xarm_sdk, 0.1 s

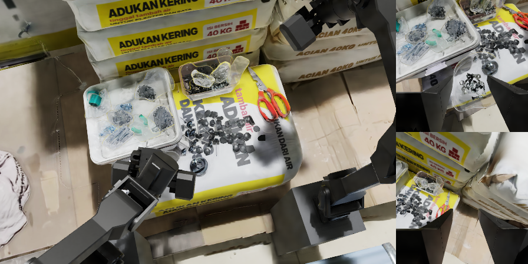R 350 -271 379, 52 0 -85, 37 -90 23, 39. L 183 104 125, 55 -28 -79, -41 -91 4, 51. Camera -86 79 1025, 35 -9 -93, -25 -97 0
right.set_servo_cartesian([349.5, -270.7, 379.1, 165.0, -28.2, 29.8])
right.set_gripper_position(389)
left.set_servo_cartesian([183.0, 103.7, 125.4, 177.4, -38.1, -22.4])
left.set_gripper_position(503)

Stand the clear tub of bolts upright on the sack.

right.set_gripper_position(398)
left.set_servo_cartesian([185.4, 100.9, 95.7, 177.2, -38.0, -22.3])
left.set_gripper_position(439)
